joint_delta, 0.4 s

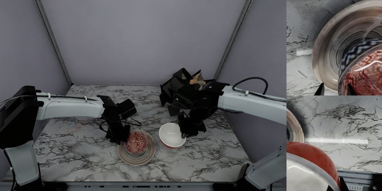R joints 47 87 73 -71 -7 48, 178 -187 153, -1 16 -99, -2 -99 -16, 8. L joints -55 107 76 -52 8 -52, 194 87 69, -2 -18 -98, -4 -98 18, 33. Camera -166 5 668, 77 -2 -64, 0 -100 2

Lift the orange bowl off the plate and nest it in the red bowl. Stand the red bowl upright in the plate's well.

R577708738481505551492 L637262403341511639561
